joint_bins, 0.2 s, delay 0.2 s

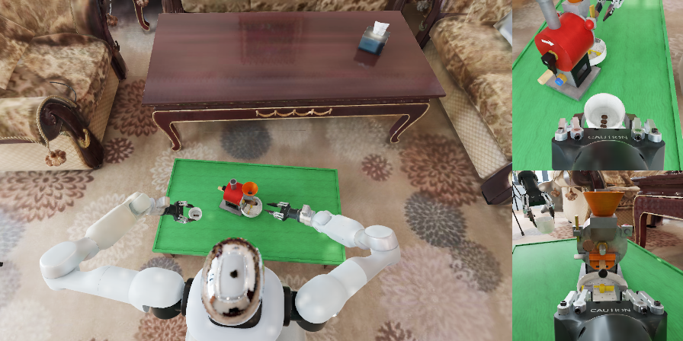R joints 12 40 -93 80 69 32 -24, 490 -79 309, 31 89 -35, 94 -33 0, 35. L joints -6 -8 63 -97 -38 -2 46, 410 274 343, 20 -63 -75, -98 -19 -10, 60. Camera -85 -34 1651, 51 2 -86, 8 -100 2

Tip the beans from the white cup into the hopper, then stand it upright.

128 128 128 128 128 128 128 86 123 111 109 121 147 146 143 47
